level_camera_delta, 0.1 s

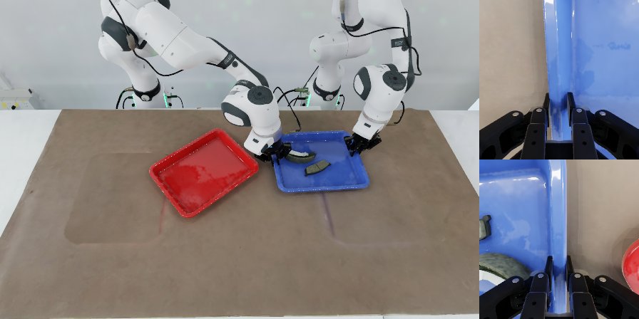R 153 865 614, 25 97 2, -96 26 -7, 18. L 464 868 666, 1 100 0, -100 1 -6, 22. Camera 897, 2 81 58, 100 -2 0

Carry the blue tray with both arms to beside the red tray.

R505507497500498500483 L501503502501496502478
